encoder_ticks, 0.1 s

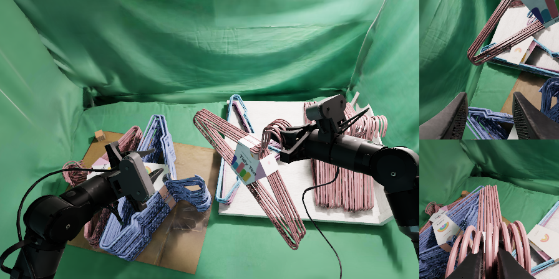R joints 13 78 -92 42 56 -24, 327 -98 421, 57 70 -44, 61 -71 -35, 10. L joints -25 61 -81 -9 55 63, 271 172 405, 72 -50 -48, -68 -33 -66, 39. Camera 2 3 910, 54 8 -84, 3 -100 -8
2199,2937,1005,2521,2687,1779,10,1766,2745,1124,1944,2670,2768,39

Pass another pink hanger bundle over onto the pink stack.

2204,2901,1022,2647,2702,1717,0,1769,2723,1114,1869,2689,2918,40
